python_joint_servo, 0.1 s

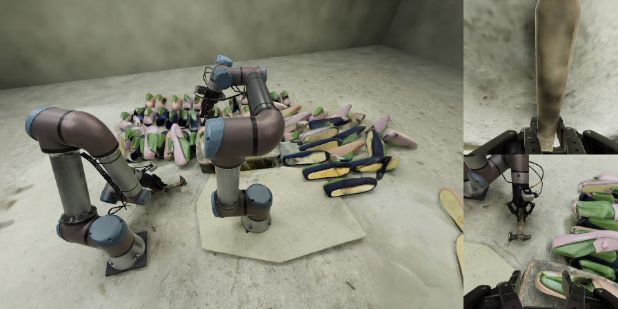R joints 80 -98 96 -82 -67 74, 443 -143 270, -3 40 -92, 100 9 0, 60. L joints 62 -68 154 -199 -122 50, 320 127 -70, 5 -64 -77, 100 10 -2, 28. Camera -480 -52 890, 70 -19 -69, -26 -97 0
right.servo_j([1.393, -1.702, 1.679, -1.435, -1.161, 1.293])
right.gripper.move(0.060)
left.servo_j([1.086, -1.188, 2.689, -3.476, -2.134, 0.878])
left.gripper.move(0.028)

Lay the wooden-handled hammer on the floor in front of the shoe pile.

left.servo_j([1.087, -1.159, 2.692, -3.503, -2.135, 0.879])
left.gripper.move(0.000)
